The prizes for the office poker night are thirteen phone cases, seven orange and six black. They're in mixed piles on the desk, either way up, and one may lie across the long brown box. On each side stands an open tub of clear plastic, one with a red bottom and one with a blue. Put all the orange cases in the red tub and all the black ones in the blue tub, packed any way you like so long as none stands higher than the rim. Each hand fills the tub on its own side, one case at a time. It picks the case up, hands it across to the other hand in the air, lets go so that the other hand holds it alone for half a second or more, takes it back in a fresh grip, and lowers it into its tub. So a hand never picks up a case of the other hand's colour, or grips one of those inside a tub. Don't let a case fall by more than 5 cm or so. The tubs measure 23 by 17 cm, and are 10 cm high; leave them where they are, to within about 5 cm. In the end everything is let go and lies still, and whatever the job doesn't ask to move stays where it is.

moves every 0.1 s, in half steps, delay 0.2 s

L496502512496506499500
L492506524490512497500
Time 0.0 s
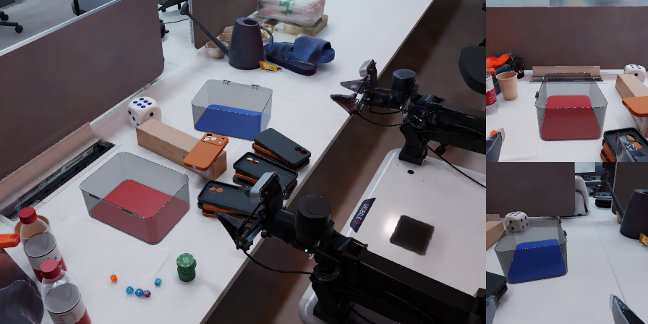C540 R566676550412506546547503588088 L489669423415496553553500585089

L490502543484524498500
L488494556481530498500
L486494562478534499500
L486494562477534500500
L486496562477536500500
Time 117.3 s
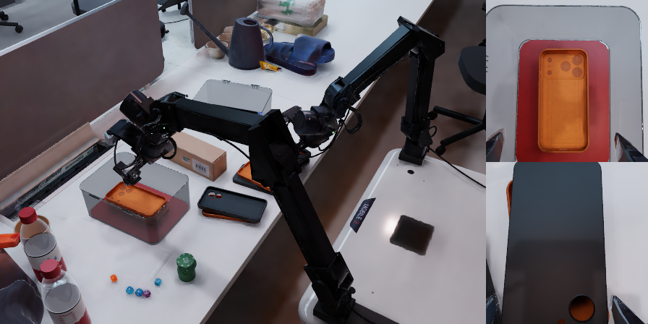C540 R533705510460581542573500569087 L435683462460588525548496588087

R500486500500500500487 L560478530518504476500
R500472500500500500488 L563480529518506476500
R500446500500500500488 L561482528518506476500
R500428500 L560482527518504476500
R502446501 L541490518512502481500
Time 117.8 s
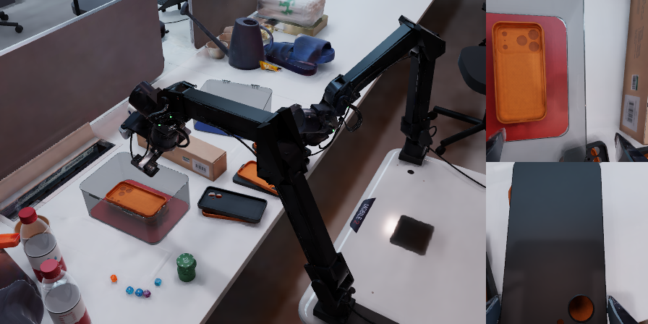C540 R532698510460581542573500569080 L450677469478589540550475583087

R497448498495498504490 L538492519510502483500
R489440492490496507490 L543490520513504482500
R484440488487496508490 L540486520512504484500
R476466479480490513490 L548484523513504482500
R467488470474486515490 L555484526514504478500
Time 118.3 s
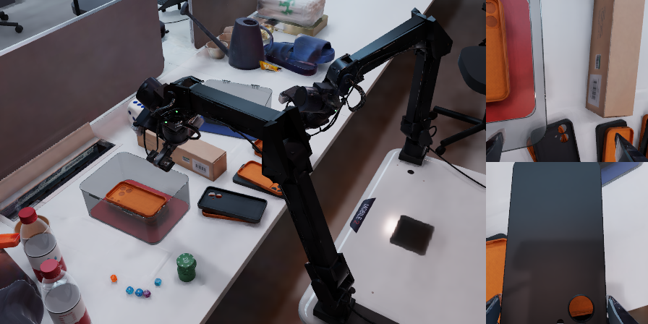C540 R530686509455581539572507569080 L458675473489588547548463580087

R455490464466482522490 L563480529518506473500
R450488460466482525490 L563482529518506473500
R452486461466482525490 L560482527516506475500
R452486461468482526490 L558482526517504478500
R459486464470484523490 L549484522514504481460
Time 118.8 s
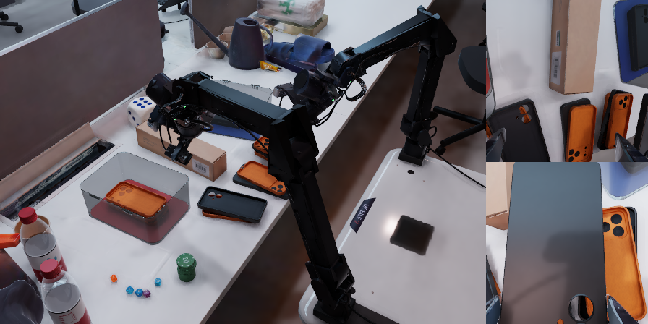C540 R521684503441579516562532571080 L471671479505582557544447573087

R461484468474486521490 L540484523513504482460
R464482471477486520490 L534488521512504484472
R464484471477486520490 L534488518511502486491
R476488479485490514490 L520490513507502490500
R482488481487490510490 L516492512508502493500
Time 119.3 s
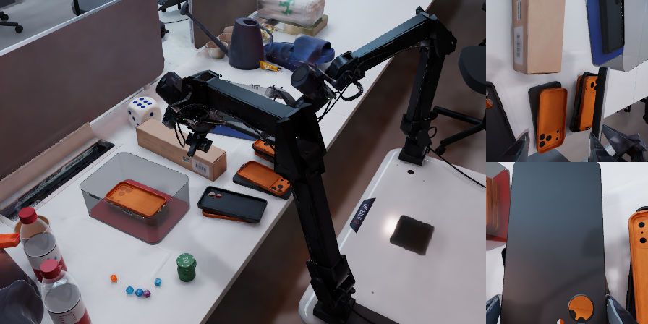C540 R513683497429570496550554567080 L481668483517575563538436567045

R483490482487490510490 L514494511506502492500
R482492481486490512490 L519492512507502490500
R480492483487492510490 L519490512507502490500
R485490486491494508490 L513494510506502492500
R486490485491492508490 L513494510505502494500
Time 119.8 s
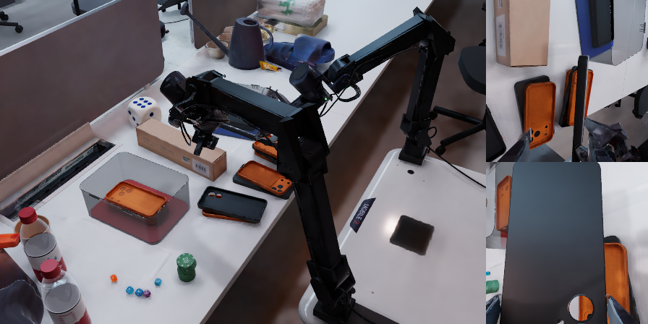C540 R510683494426566488544562565080 L484666484521573566536432564045

R484490485488492509490 L516494509506502492500
R487490488491494508490 L512494507505502494500
R490490487491494508490 L506494505505500496500
R488490486491494508490 L504496505
R490490487492494507490 L504496505
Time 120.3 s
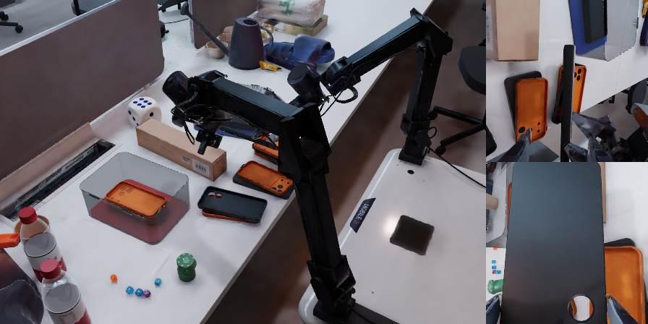C540 R508682493423562484540566563080 L486666485523571567534430563045

R492492491494494505490 L504498505
R495492494495496504490 L505498504
R496492492496496505490 L502498504
R498492493496496505490 L502496504
R498492493496496505490 L502496504
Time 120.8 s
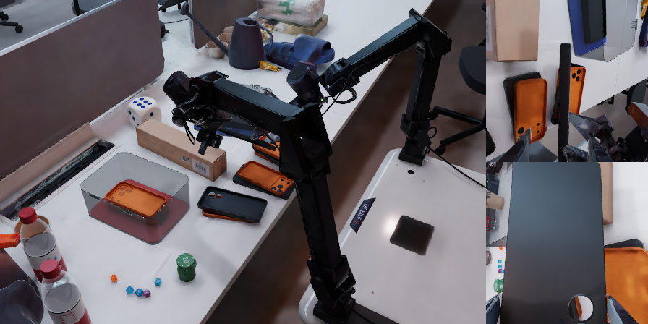C540 R507682492423561482539568562080 L486666485522571567534430563045

R496490492496496505490 L502496504
R495490494496496505490 L502496504
R495490494496496505490 L502498504
R496490492498496503490
R498490493498496503490
